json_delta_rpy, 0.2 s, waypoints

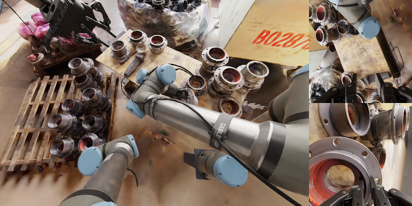R 359 -155 172, 0 -81 -58, 1 -58 81, 15. L 424 199 492, 29 -41 -87, -50 71 -50, 38. Camera 71 7 762, 38 5 -92, 6 -100 -3

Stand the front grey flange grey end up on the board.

{"right": {"position": {"x": 0.0, "y": 9.3, "z": 11.1}, "rotation": {"roll": -0.2, "pitch": -0.1, "yaw": 0.2}, "grip": 0.00}, "left": {"position": {"x": -0.2, "y": 0.0, "z": 0.2}, "grip": 0.43}}
